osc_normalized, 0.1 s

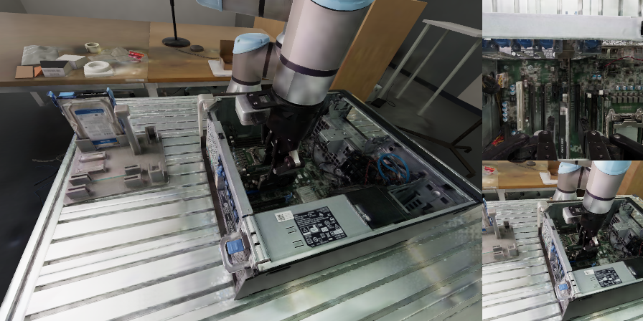R 458 -96 124, -5 2 -100, -100 1 5, 29. Camera 685 -269 415, -63 28 -72, 29 95 12

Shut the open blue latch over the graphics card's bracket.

[-0.004, -0.032, 0.122, 0.083, -0.010, 0.001, 1.00]
